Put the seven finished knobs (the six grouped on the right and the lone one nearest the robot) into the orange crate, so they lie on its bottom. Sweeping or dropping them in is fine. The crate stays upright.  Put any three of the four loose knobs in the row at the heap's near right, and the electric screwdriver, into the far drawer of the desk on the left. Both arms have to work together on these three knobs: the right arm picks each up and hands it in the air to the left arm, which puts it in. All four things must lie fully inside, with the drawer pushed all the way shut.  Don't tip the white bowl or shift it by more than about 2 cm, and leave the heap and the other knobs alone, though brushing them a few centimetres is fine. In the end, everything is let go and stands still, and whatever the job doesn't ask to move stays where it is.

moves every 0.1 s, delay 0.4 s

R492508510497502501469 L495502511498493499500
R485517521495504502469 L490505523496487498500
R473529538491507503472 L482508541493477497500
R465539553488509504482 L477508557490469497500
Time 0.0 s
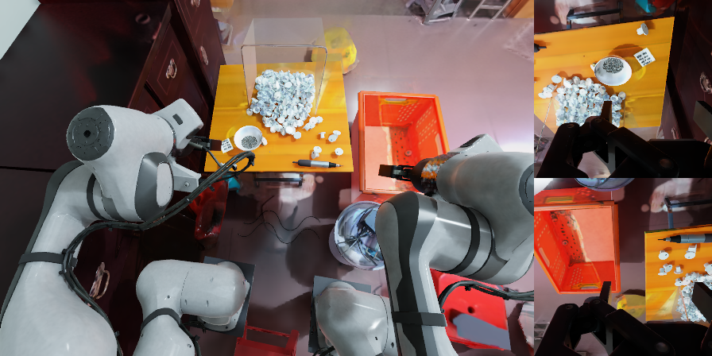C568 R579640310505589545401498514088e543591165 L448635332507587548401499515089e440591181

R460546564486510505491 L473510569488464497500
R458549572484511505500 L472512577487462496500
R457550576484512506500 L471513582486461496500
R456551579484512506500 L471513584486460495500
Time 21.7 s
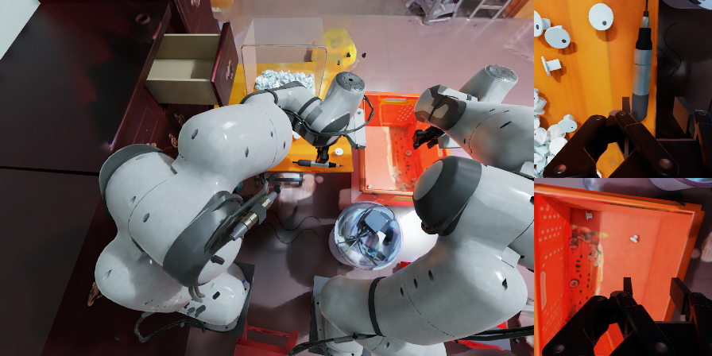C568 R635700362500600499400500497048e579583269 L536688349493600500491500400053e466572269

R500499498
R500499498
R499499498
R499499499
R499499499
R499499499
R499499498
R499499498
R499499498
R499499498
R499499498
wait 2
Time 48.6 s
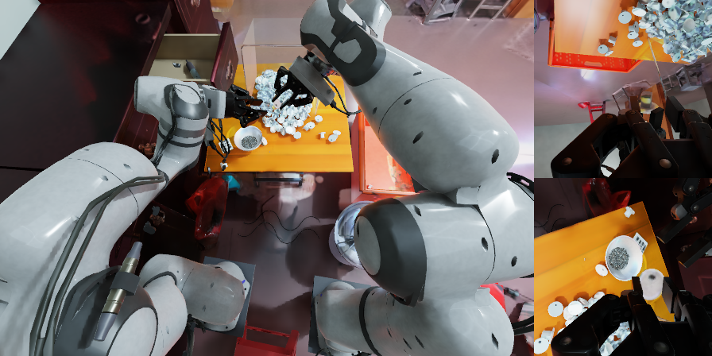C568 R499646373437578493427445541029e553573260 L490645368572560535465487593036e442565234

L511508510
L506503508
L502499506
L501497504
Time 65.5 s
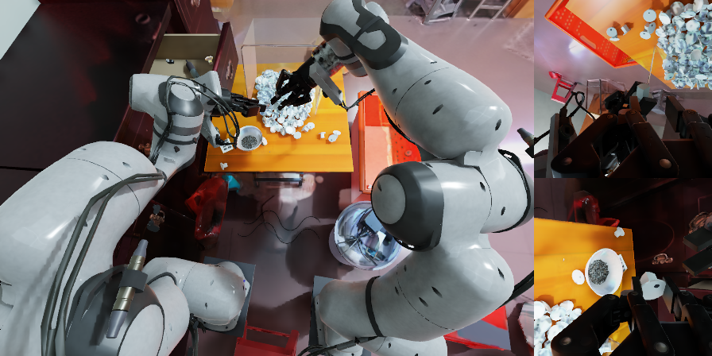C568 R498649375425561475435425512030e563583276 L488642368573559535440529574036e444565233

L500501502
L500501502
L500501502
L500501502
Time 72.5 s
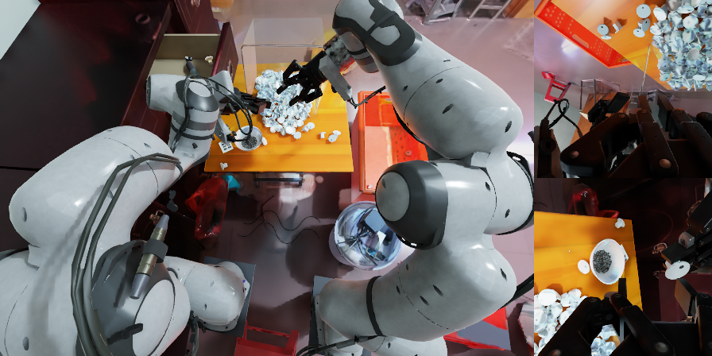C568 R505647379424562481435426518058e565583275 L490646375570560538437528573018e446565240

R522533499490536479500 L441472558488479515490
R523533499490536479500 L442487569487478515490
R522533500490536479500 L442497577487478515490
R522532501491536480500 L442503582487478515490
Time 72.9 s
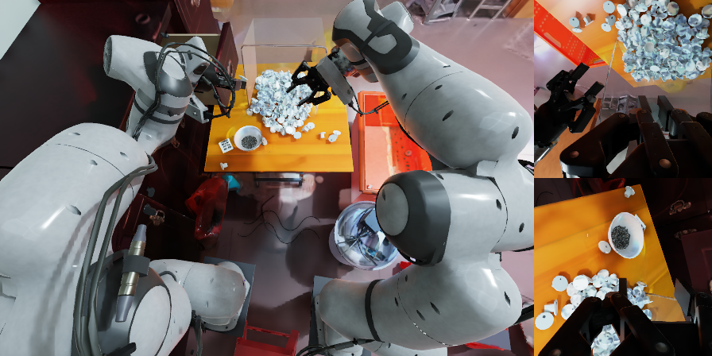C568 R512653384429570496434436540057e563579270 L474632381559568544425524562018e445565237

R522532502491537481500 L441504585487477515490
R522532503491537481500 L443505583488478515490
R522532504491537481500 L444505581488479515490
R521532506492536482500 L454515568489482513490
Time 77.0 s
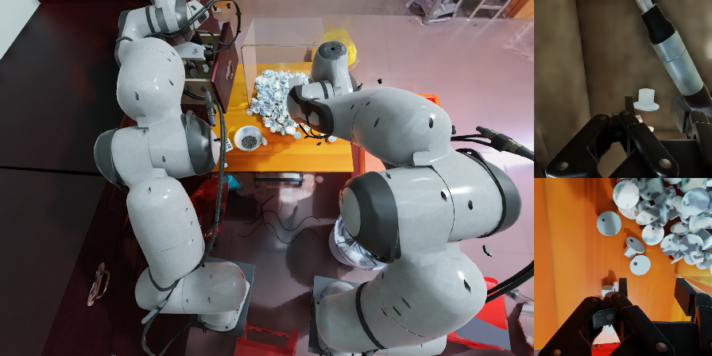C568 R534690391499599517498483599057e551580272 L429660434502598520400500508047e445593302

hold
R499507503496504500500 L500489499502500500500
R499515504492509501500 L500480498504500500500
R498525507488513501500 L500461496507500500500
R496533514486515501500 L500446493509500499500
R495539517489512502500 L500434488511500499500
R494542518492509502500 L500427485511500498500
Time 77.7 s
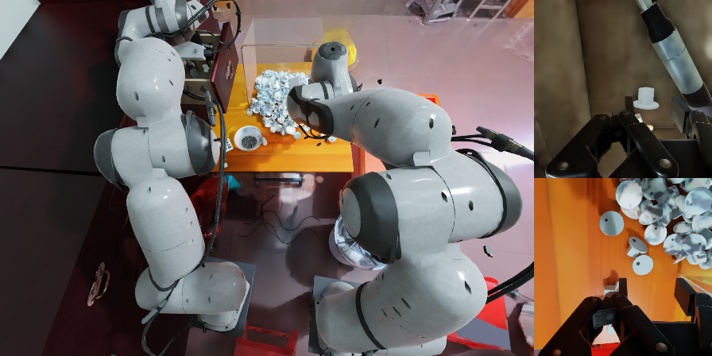C568 R534690390500599515499485599057e551580273 L429659435502598521400500508047e445592302

R495538516495506502500 L501434484509500498500
R496531514497504502500 L501444485508501498500
R496520512498502502500 L501468487504501498500
R496511511 L501489490
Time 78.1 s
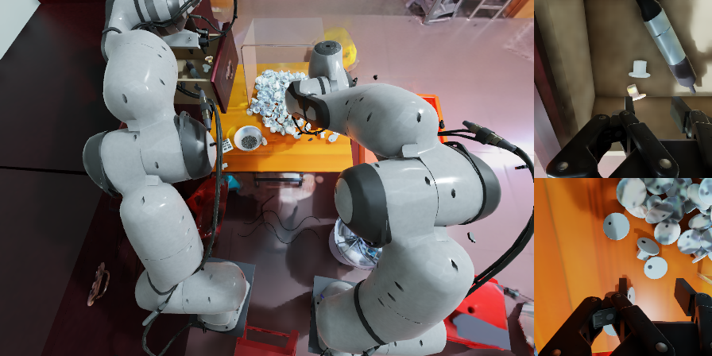C568 R535697389502600504511496599057e550585278 L428643436501595531400499508047e445588297

R496506511 L502502493
R496504510 L502507495
R496504509 L502506496
R496505509 L502504496
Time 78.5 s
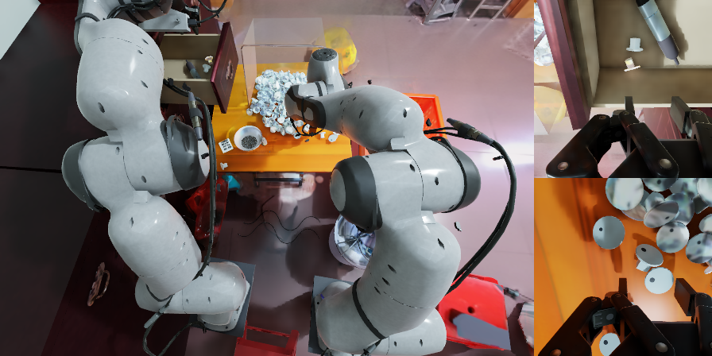C568 R534705390501600500514500599057e550589283 L428625433502592539400499507047e445582290

R496505507499501502460 L502503497
R497504505499501501460 L502501498
R499503503500500501460 L502499498
R500501502500500500460 L501498499
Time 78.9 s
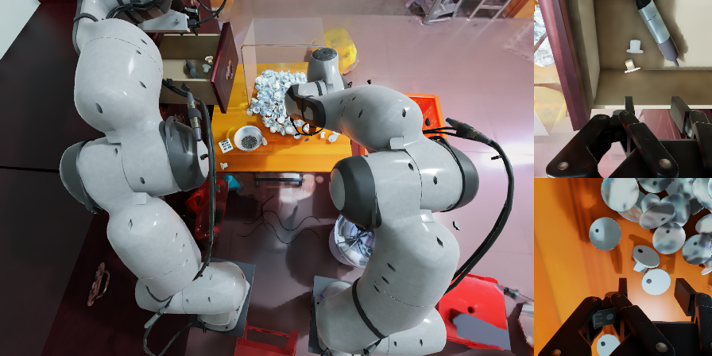C568 R534705392501600500514500599057e550590284 L428626433502592539400499507047e445581289

R500499500500500500464
R500499499500500500469
R500499498500500500469
R500499498500500500469
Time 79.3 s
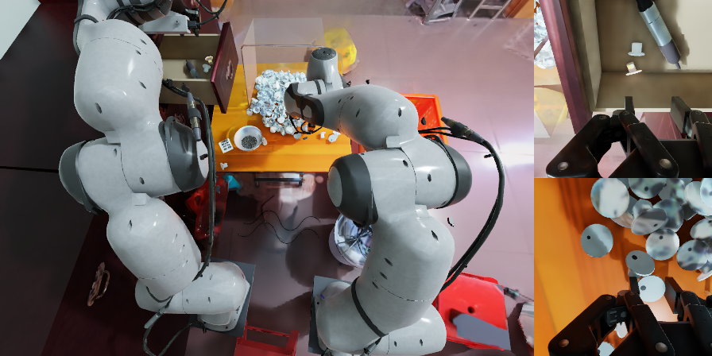C568 R533707393500600500515500599033e550592286 L429626432503592538400500508047e445581289

hold
hold
hold
hold
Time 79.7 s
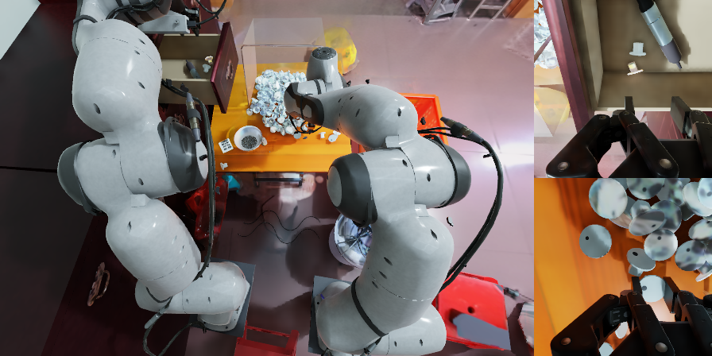C568 R533707393500600500515500599030e550592286 L429626432503592539400500508047e445580288

hold
hold
hold
hold
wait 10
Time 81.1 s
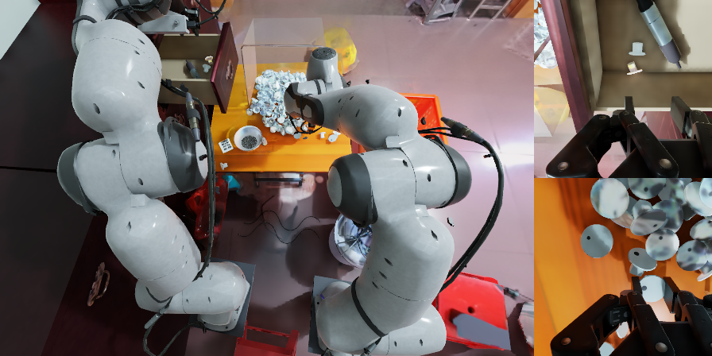C568 R533707393500600500515501599030e550592286 L429626432503592539400500508047e445580288

hold
R500493501 L511500487503506499500
R500486501 L523500473506512498500
R499471499 L539501449510521495500
R497458497500500501490 L551499427512528494500
R488443491499499506490 L558499409514532493500
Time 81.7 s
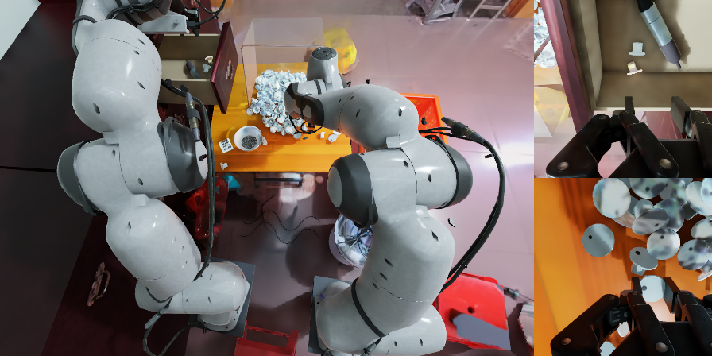C568 R533707393500600500515500599030e550591285 L429626432504592539400500509047e445580287

R479433486498499511490 L561500398515534494500
R465429479497497519490 L562504394516534494500
R456428475496497524490 L562508395516534494500
R452429472495496528490 L563519401517534494490
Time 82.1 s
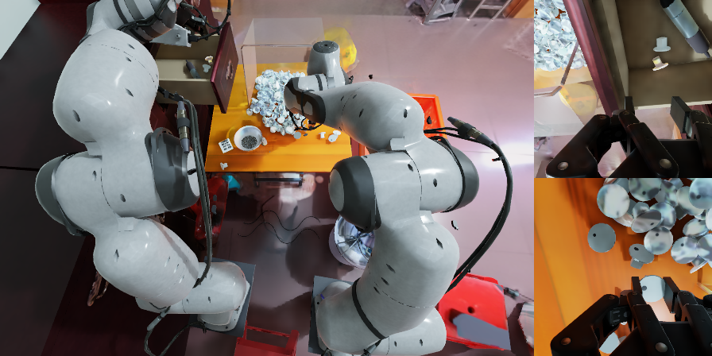C568 R533699392499600500516500599030e550588282 L440625425517587547405503530047e446574276

R451431471495496529490 L564527407517535494490
R451433472495496529490 L563538416517534494492
R451435473496496529490 L561545423517534494500
R457443477497497526490 L554542434515530494500
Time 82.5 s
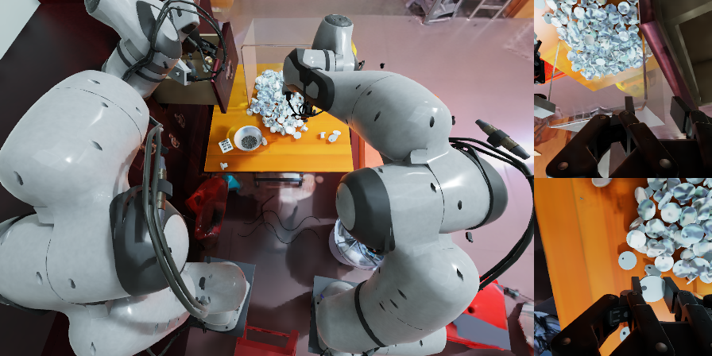C568 R521678386480598497515507599030e550581274 L459625401541576549422502562046e447566252

R464451480497497523490 L547537444513526494500
R479470488498498514490 L531521461508518496500
R492486494499498508490 L519508474504511497500
R499497498500499503490 L511498483502506497500
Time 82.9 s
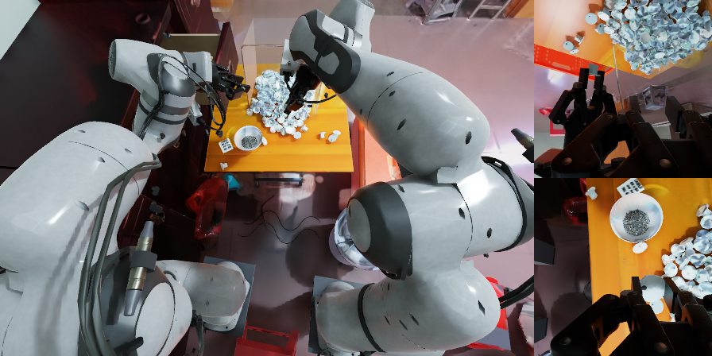C568 R505657377452587491510516598030e552576267 L478635379562565543448493585036e446565237

R502501500 L508494488501504497500
R503502500 L507494488500503497500
R503501501 L507495489499503497500
R503501501 L506496491499502497500
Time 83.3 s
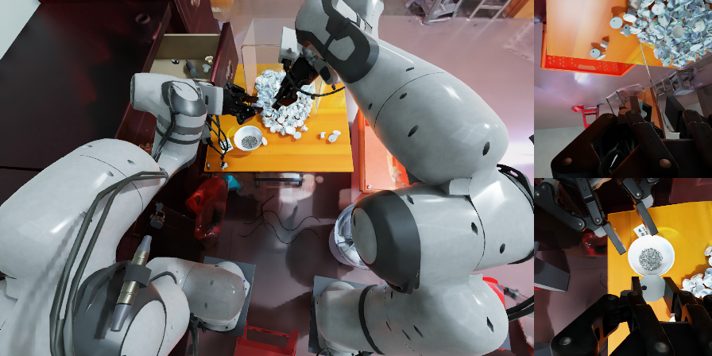C568 R497646373440579488506519598030e553575264 L486644371569561538462486591036e444565234

R502501501 L504498494
L502499497
hold
hold
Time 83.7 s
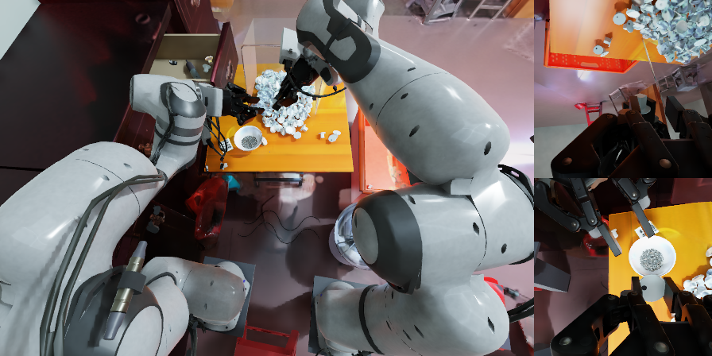C568 R498647373439578488505519598030e553575264 L487643369571560537464486592036e443565233

hold
hold
hold
hold
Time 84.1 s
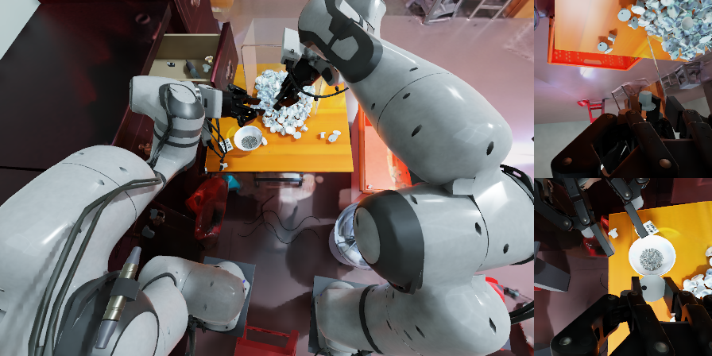C568 R498647373439578488505519598030e553575263 L488642367572559536464487593036e443566232

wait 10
L504504503
L508507505
L514513508
L519517511
L522519514
L522520516503500502500
L519519516503500503500
L516517515503500503500
L509511513503500503500
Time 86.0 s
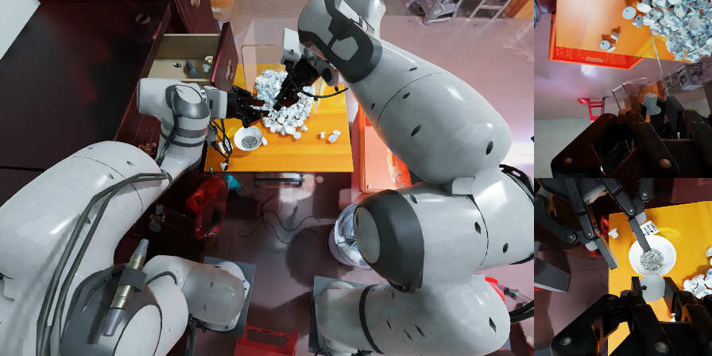C568 R498647373439578488505519598030e553575264 L492645368574558535464490593036e443565235

L504506510503500502500
L501502508503500502500
L499501506504500502500
L499500505504500502464
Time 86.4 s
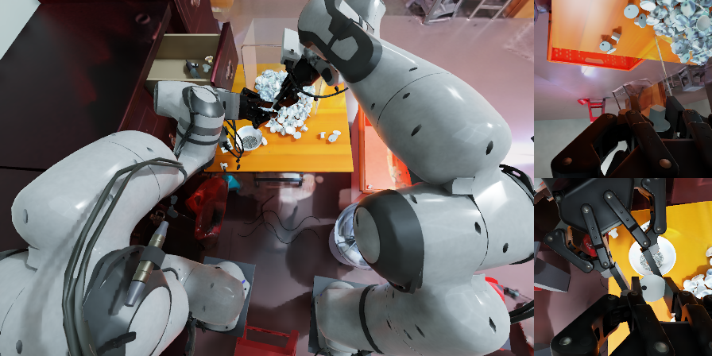C568 R498647373439578488505519598030e553575264 L497650370574558534464490593036e445565240

L499501505503500502464
L500501504502500502467
L501501502501500502477
L502502499501501501484
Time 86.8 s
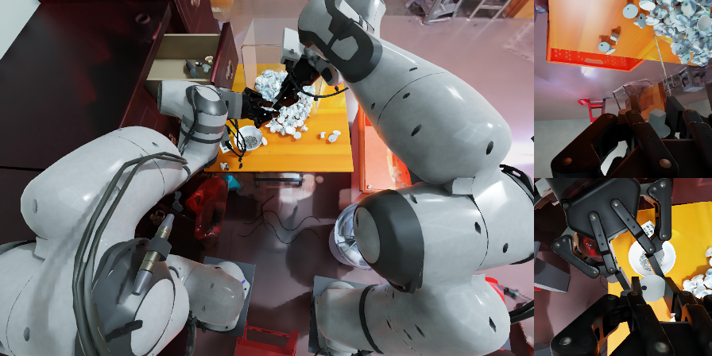C568 R498647373439578488505519598030e553575264 L499651372574558534464490593035e446565242

L501502499501501501484
L501501499501501501484
L501501499
hold
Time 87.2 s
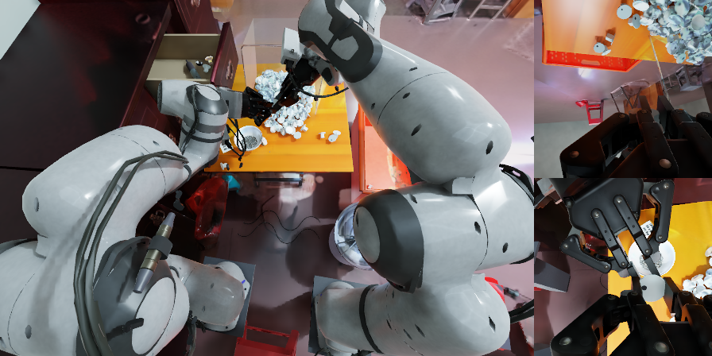C568 R498647373439578488505519598030e553575264 L498651373573559536464488592017e446565243

hold
L500501498
L500501498
L500501498
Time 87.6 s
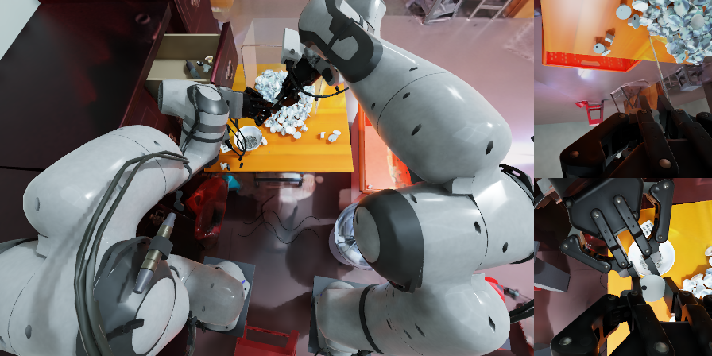C568 R498647373439578488505519598030e553575264 L498651373572559536464487592017e446565243

L500501498
L500501498
L500501498
L500501498
L501501498
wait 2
R499499500500500500517
R499499500500500500517
R499499500500500500517
R501499500500500500511
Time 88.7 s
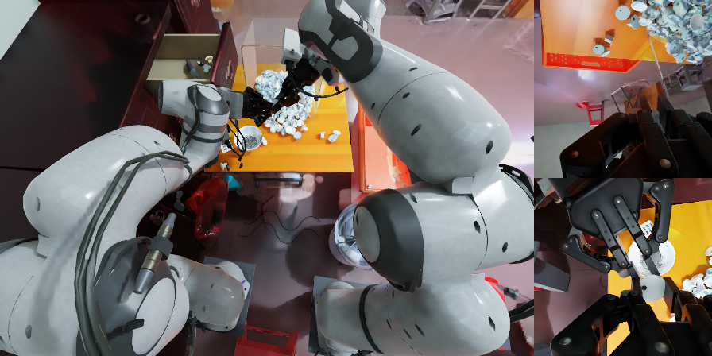C568 R498647373439578488505519598030e553575264 L498651373572559536465486593017e446565243

R505501501 L496497502
R507502501 L495497503
R507502501 L495497503
R506502500 L495497503
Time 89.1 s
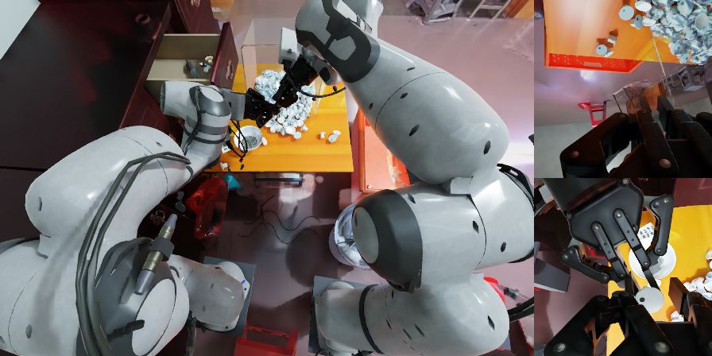C568 R496646373439578487504519598046e553575264 L500652372572559535466487593017e446565243

R504502500 L496497503
R501501499 L497497502
L499497502
R499500498 L500497501
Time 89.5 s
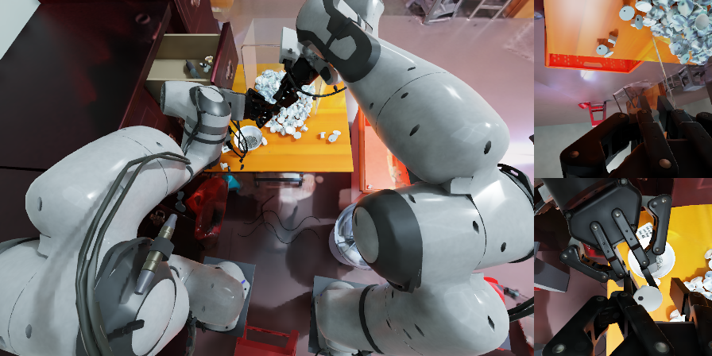C568 R497646373439578488504519598047e553575264 L499652372572559535466487593017e446565243

R501498498 L500498500
R502495499 L499498499
R509490500 L493494496
R515484501500499499500 L487489493
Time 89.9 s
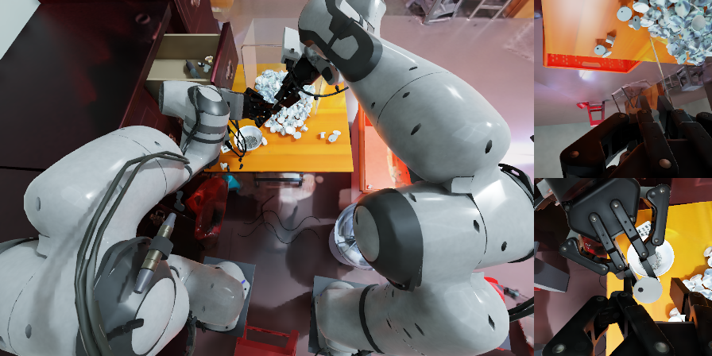C568 R498647374439578488505519598047e553575264 L498652373572559536465486593017e446565243

R527486502502494497510 L475479492497497500490
R537491502503489494510 L465472492495495501490
R548509504507481490507 L456463501491488502490
R555526506510474487500 L450457511488483504490
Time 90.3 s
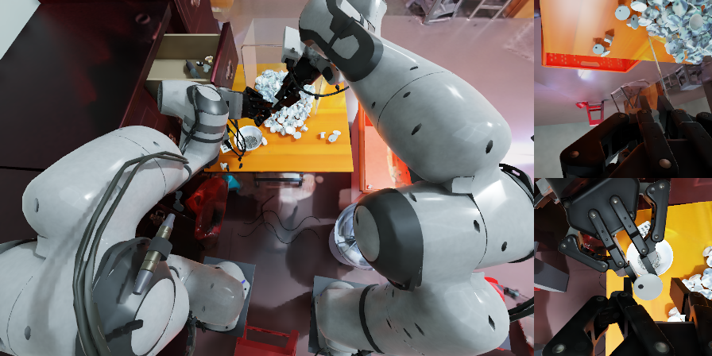C568 R499646374439578489505519598047e554575264 L497651373572559537464486592017e446565242

R559541508512469485500 L447454525485476505490
R561548509512467484500 L447455535483472506490
R561550510513465483500 L446464544481470507490
R562549511514465483500 L445473552480468508490
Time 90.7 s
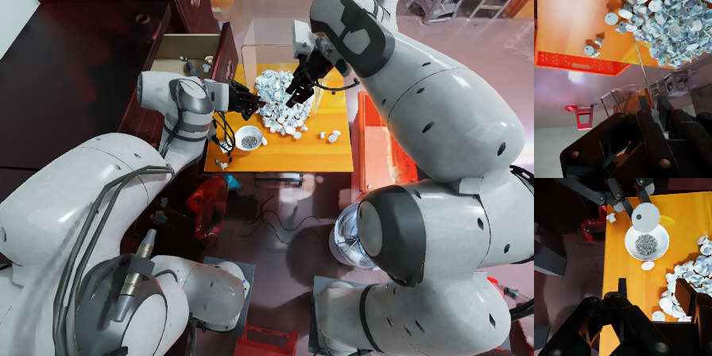C568 R510645375445583487498514599058e555575265 L486643375567562541456489589017e444565237

R562548513515465483500 L442488560478468508490
R562549512516465483500 L440499567477467507490
R561550510516465483500 L438507571477467507490
R559550508515466483500 L437511574478467507490
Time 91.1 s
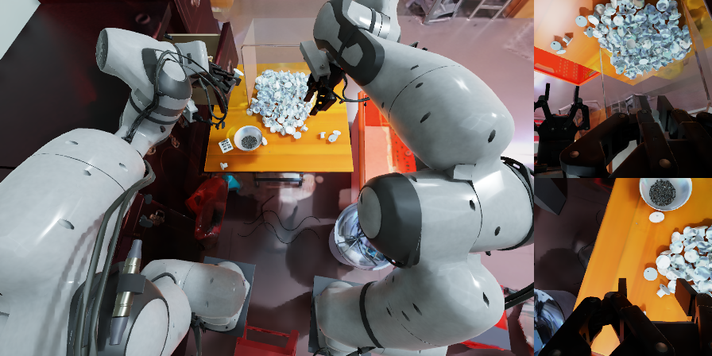C568 R528659377464592484470505595058e557578270 L468627384549572549432496573017e445565235

R550547504512470485500 L439514573478468508490
R542545502510474487500 L442515571479469508490
R528537500507481491500 L452525561481475507490
R518530499505487494500 L461534552483480506490
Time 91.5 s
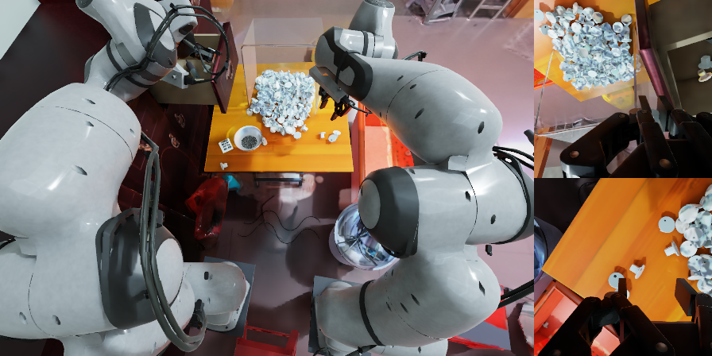C568 R546674382485598490442499581058e558580272 L449623399526584548411502545017e447566250

R511518499503491497500 L475549538485488504490
R507509499502494498500 L486558526486493503490
R506502500502495498500 L493561517488497502490
R506500500502495498500 L496561511488499502490
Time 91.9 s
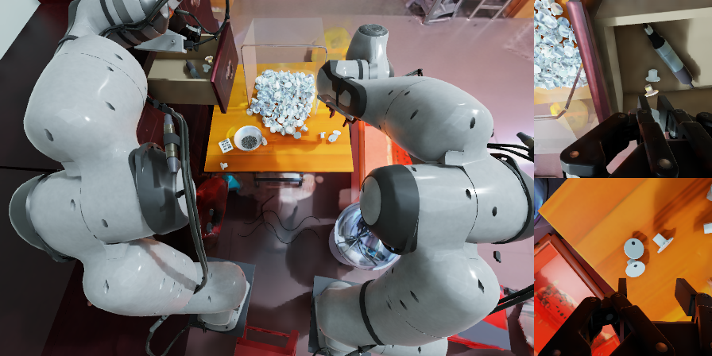C568 R557687384497600497426500567058e559580273 L433627416507593537401501516017e446572273

R506500500502495498500 L497554506489500502490
R506500499502495498500 L497548504489500502490
R505500498501496498500 L498538503490500502490
R503499498 L498530502491500502490
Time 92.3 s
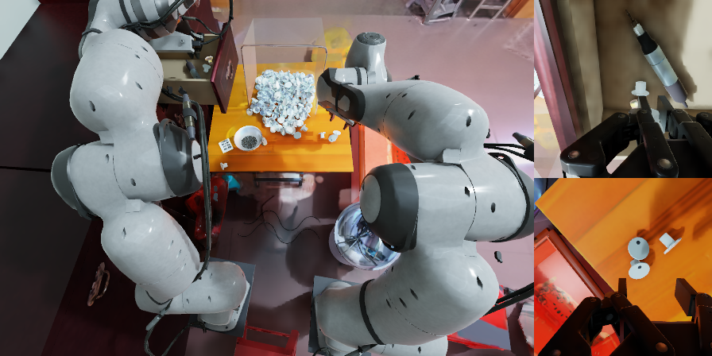C568 R558691384498600498424500566058e559581273 L429642424503596527400501508017e445580287

R502498498 L498519501493500502490
R500497498 L498511500495501502490
R500497498 L498507499496501502530
R500498498 L499505498496501502530
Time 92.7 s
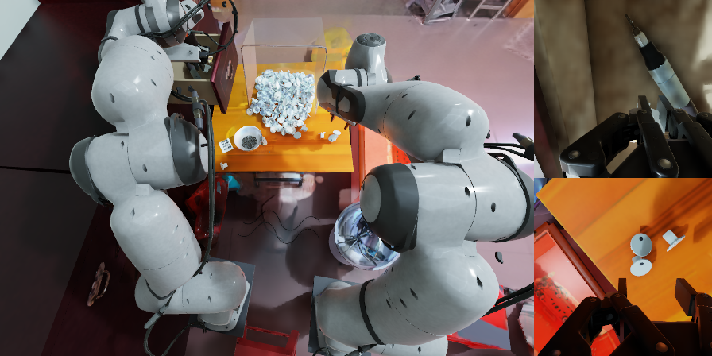C568 R559691384499600499422500563058e559581273 L428656425503598519400501508017e444585294

L499505497496501501529
L499506497496501501520
L499506499497500501511
L499505500
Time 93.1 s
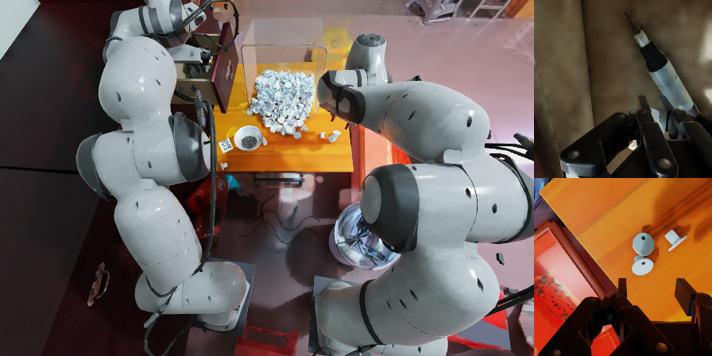C568 R559691384500600500421500562058e559581273 L428658426502598517400501507022e444587296

L500503501
hold
hold
hold
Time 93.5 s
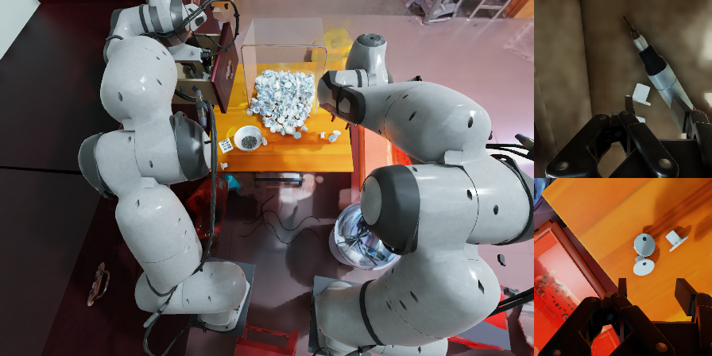C568 R559691383500600500421500562058e559580272 L428659425502599514400500508047e444588297

hold
hold
hold
hold
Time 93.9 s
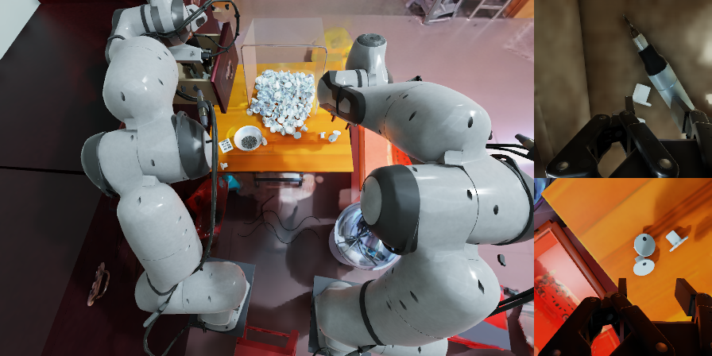C568 R559691383500600500421500562058e559580272 L428660426501599514400500508047e444588298

hold
hold
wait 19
R499507501 L500491500502500500500
R499514501 L499481499504500500500
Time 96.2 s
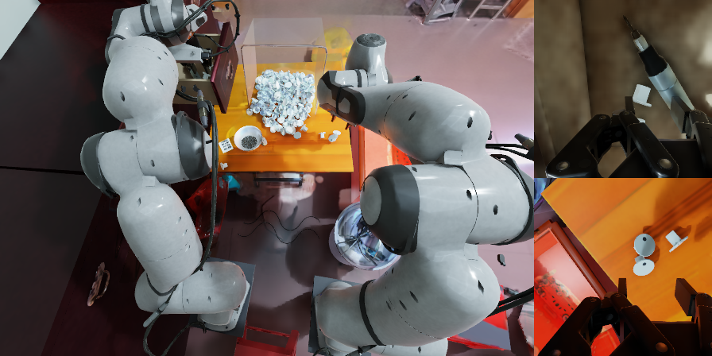C568 R559691383500600500421500562058e559580273 L428659425501599514400500508047e444588297

R500524501 L499462498507500500500
R500532500 L499448496510500499500
R501536499 L499435495511500499500
R501538497 L500429494512501499500
R501533497 L500435494511501498500
R501528496 L500444495509501498500
R501517497 L500467497506501498500
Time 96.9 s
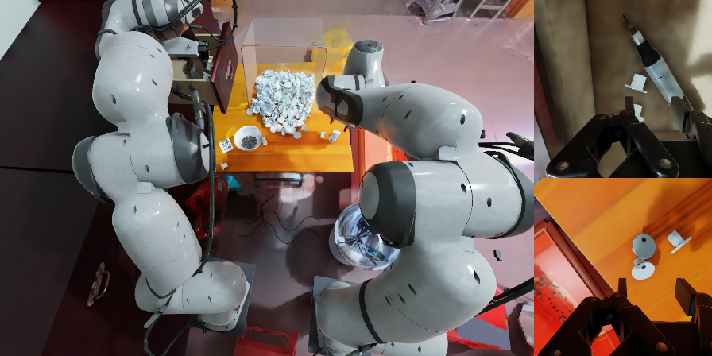C568 R559697384499600500421500562058e559582275 L428649425501598519400500507047e445584293

R501508497 L501485500503501498500
R502502496 L501499501
R502499496 L501504503
R502499496500501499460 L501504503
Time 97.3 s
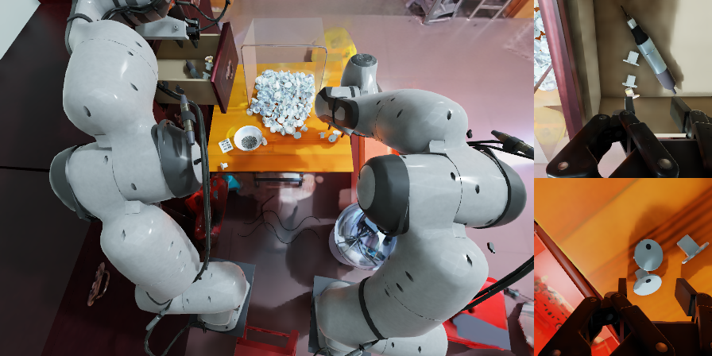C568 R559707384499600499422499562058e560586279 L427628423501596530400498507047e445578285

R502499496500501499460 L501502504
R501499496500500499460 L501500505
R501498496500500500460 L501500505
R500498497500500500464 L500500504
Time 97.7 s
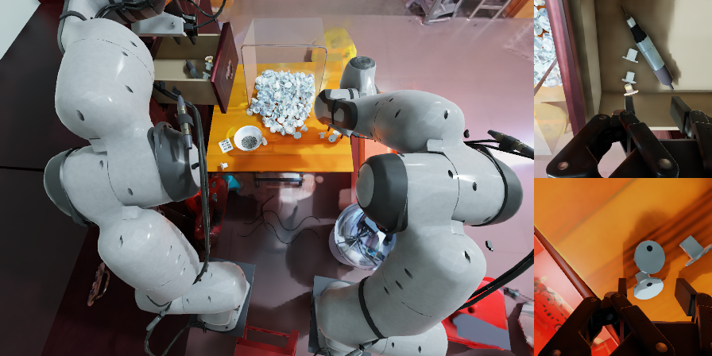C568 R559709384499600499422500562056e560586280 L427626422501595530400499507047e445577284

R500497497500500500470 L499500504
R500498498500500500470 L499500504
R500498499500500500470 L500500504
L500500504
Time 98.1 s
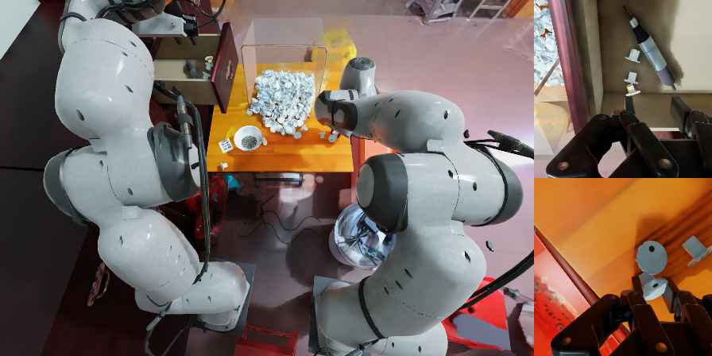C568 R559709384500600499422500562029e560586280 L428626422502595531400500507047e445577284

L501499503
L501499503
L501499502
hold
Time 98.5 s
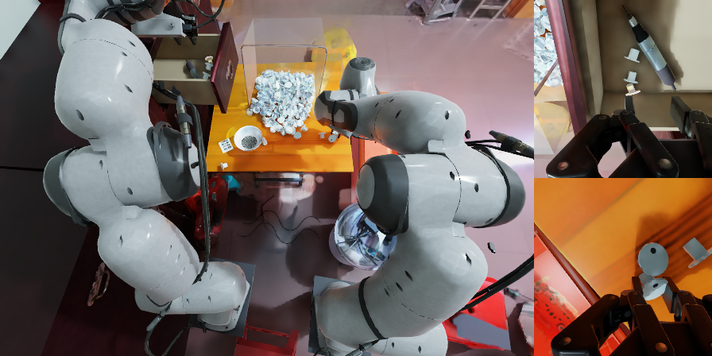C568 R559708383500600499422500562029e560586279 L428626422503595531400500508047e445577284

hold
hold
hold
hold
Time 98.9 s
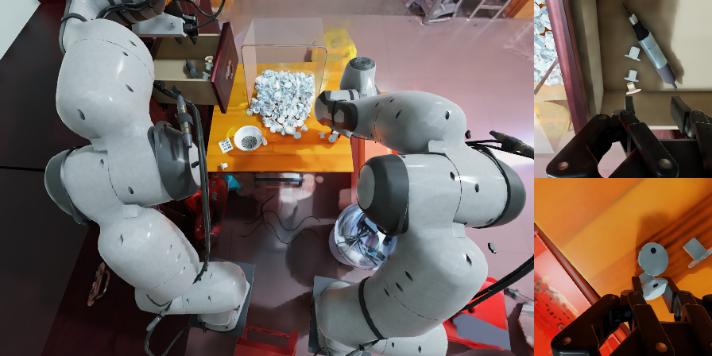C568 R559708383500600500422500562029e560586279 L428626423503595531400500508047e445578284

R500493500 L512499495501494501460
R500486500 L524499491503488502460
R502472500 L542499483505479504460
R505461499500501500490 L556499473506472506466
R518459494499504501490 L566498464508468507476
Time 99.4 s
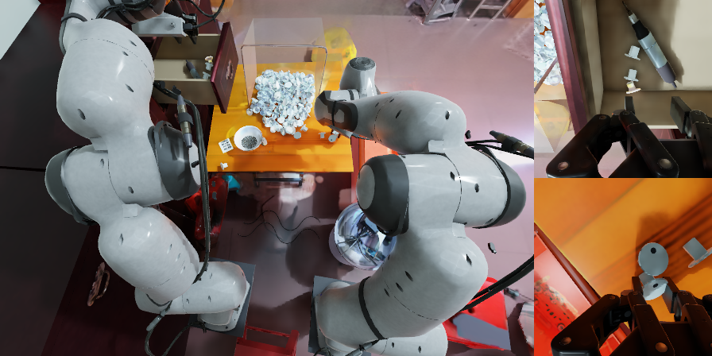C568 R559708383500600500422500562029e560585279 L428626423503595531400500508045e445578284

R531461491498506501490 L569497458509465507485
R551475487497510502490 L563500458510464507494
R566489485497512502490 L556503460510463507500
R577501483497514503490 L539511467511463507500
